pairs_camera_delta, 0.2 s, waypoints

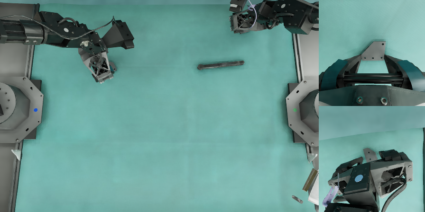R 282 -275 849, -7 -20 98, 99 -17 4, 56. L -186 -124 817, 0 21 98, 46 87 -19, 58. Camera 786, 0 -21 -98

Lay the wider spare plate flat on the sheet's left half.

R: position x=+1 y=+2 z=+0 rotation rx=-0.5 ry=+0.4 rz=-0.4 grip=-1 | L: position x=+1 y=+0 z=-1 rotation rx=+0.2 ry=+0.0 rz=+0.2 grip=-41
